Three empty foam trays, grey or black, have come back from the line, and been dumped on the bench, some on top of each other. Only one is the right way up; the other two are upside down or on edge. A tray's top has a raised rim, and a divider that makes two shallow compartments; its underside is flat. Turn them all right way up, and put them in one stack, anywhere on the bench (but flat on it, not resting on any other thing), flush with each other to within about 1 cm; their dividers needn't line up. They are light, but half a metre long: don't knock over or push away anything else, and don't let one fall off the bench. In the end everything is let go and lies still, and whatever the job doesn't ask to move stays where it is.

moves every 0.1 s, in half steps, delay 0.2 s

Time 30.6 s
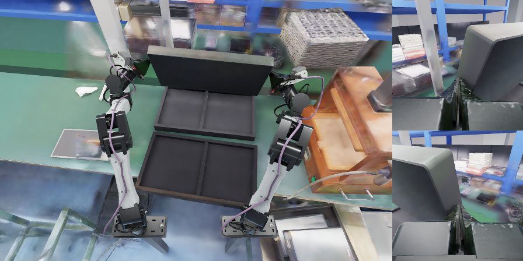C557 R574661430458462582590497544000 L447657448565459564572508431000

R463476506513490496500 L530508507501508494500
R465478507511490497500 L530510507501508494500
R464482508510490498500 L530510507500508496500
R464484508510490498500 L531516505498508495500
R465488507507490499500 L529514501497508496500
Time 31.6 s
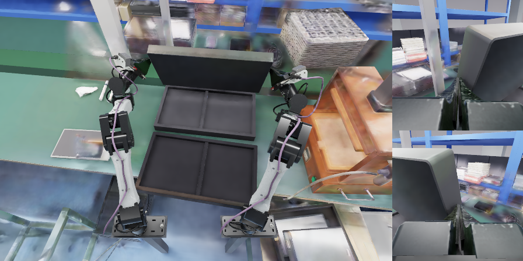C557 R574658432458455579590493543000 L447658451563455563573506432000

R473508500496492498500 L527504491500508504500
R473508500496492498500 L527504491500508504500
R473508500496492498500 L525504491500508504500
R473508500497490496500 L527504491500508504500
R473508500496490495500 L527504491500508504500
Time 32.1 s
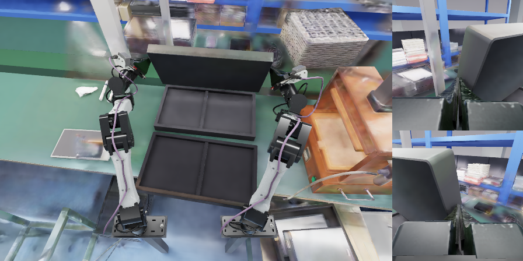C557 R574657432458455579590493543000 L447657451562454563573507432000

R473508500496490495500 L527504491500508504500
R473508500496490495500 L527506491500508504500
R473508500496490495500 L527506491500508504500
R472538492485490499500 L525534482488508505500
R470566484475490501500 L525564473478508507500
R468580479470490500500 L525576470473508509500
R466584462466490500500 L522554448476510512500
R463572445465490498500 L522518428479512514500
R460556443468486497500 L519510429482512513500
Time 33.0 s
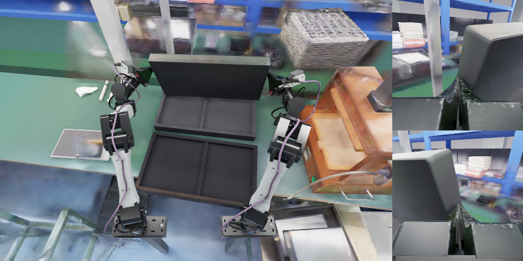C557 R574667431461460583591500542000 L447673450561463570574495433000

R455542430468482497500 L516520421479514514500
R453534417469482495500 L517532410472516515500
R453540413466480496500 L517538407470516514500
R455550409463478497500 L516548405466518514500
R455560409460478499500 L517558403463520515500
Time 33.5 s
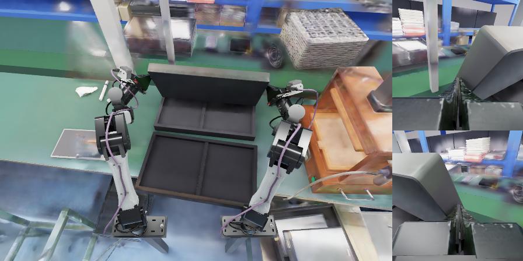C557 R573674422465471589592509539000 L445674440559470575576490436000

R455564409460478499500 L516562405462522512500
R457576410456478502500 L516574405460522511500
R457586410455478504500 L516586405457522509500
R457590413457478505500 L517588407457522509500
R460602416456478507500 L515600411456522507500
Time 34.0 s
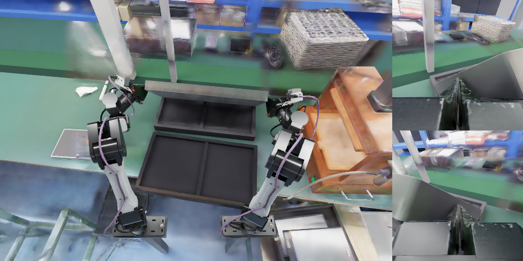C557 R571680410465484592591516537000 L444680428560483578577484438000

R462614417455478508500 L514612413454522506500
R464616421456478511500 L515614415456520502500
R468624427456480511500 L513622423457520500500
R472614436463482510500 L514614430462520500500
R474590446473482509500 L515588440470520500500
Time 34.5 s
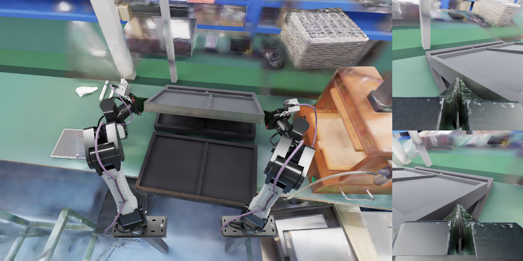C557 R569693400463499593591523536000 L442693419561498579577477441000

R477586461477484510500 L515584454474520498500
R481584472479484510500 L516584465478520495500
R484572487485486508500 L517576480483518493500
R484552496492486507500 L519554490489518494500
R485528503498486504500 L521526495496518495500
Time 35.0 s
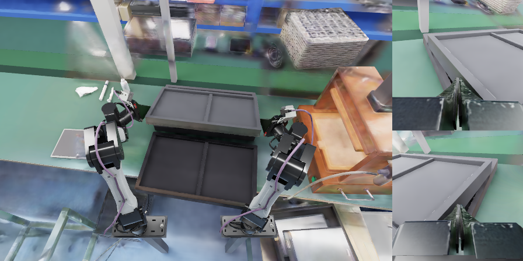C557 R569704398462507592589528535000 L442704417561506579577473442000

R487510500501488503500 L521512490497518496500
R486508497501488503500 L520508488500516496500
R487510495500488504500 L520512488498516495500
R488514498498490504500 L519516490497516496500
R488516498497490505500 L520516492497516496500
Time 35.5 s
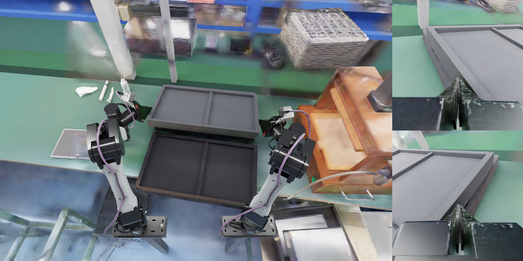C557 R569708402460506592589527537000 L442707421562505578576473441000

R487514500497490505500 L518516491497514496500
R488516498497490505500 L519516490497514496500
R488516492495490504500 L517516484496514495500
R487514486495490504500 L517514480495514497500
R486514484494492503500 L516514479495514497500
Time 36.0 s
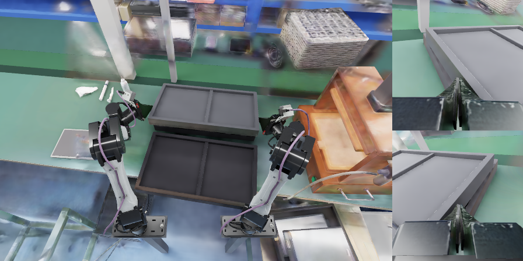C557 R570708405460504591589526538000 L443708424563503578576474440000

R486514484493492505500 L516514477495514497500
R486514484493492505500 L516514477494514499500
R486514484493492505500 L516514477494514499500
R486514484493492505500 L516514479494514499500
R486514484493492505500 L516514479494514499500
R486514484494492503500 L516514479494514499500
R486514484494492503500 L516514479494514499500
R486514484493492505500 L516514479494514499500
R486514484493492505500 L516514479494514499500
R486514484494492503500 L516514479494514499500
R489528499494492503500 L518528491494514499500
R492542512493492505500 L519542503494514499500
R494554524494492503500 L520554513494514499500
R500550534496496503500 L523558516494512499500
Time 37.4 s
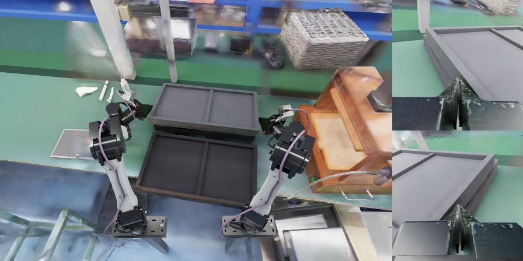C557 R569711405458505591588527539000 L442709425563503578575473440000

R501536532 L522546514496512498500
R500526530 L521536511498510499500
R504520522 L516528504498510499500
R507522517 L510526498498508499500
R515528510 L500532496496508500500
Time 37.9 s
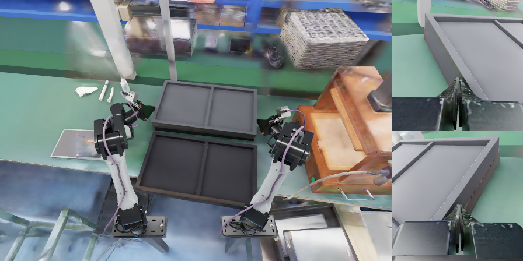C557 R570718410456505590587529541000 L443717430565504576574472439000

R524532506 L491538495494508499500
R538534501 L478540495492506498500
R551538497495504502500 L463544494489504499500
R562528494490508502500 L450536492485502499500
R573518490486512502500 L438528490480498499500
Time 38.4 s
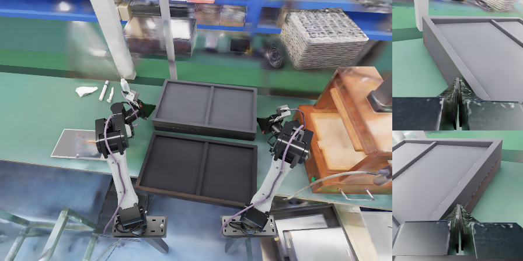C557 R571719412451503587584527547000 L444717432568501573571475434000

R578500475478520500514 L431516478472492501514
R577484464472524497506 L421502466468486506506
R572464443472532490505 L422484446464480513505
R561454426470534484500 L427464428468474519500
R558472427473536483500 L429464432474474520500
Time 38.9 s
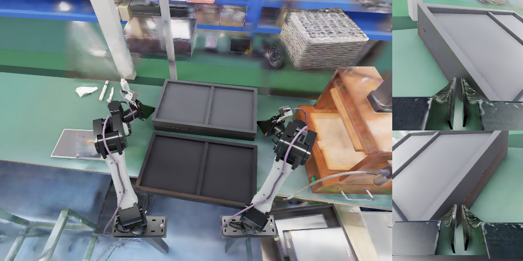C557 R572720408447510584581536547006 L442720429572508569567467434006

R558494422469540482506 L427480428475470523506
R558512415465544480506 L423502422471464526506
R552514403462548478500 L424514409467460528500
R559510425470542475500 L422512428474464525500
R558510422471542474507 L422506428476464528506
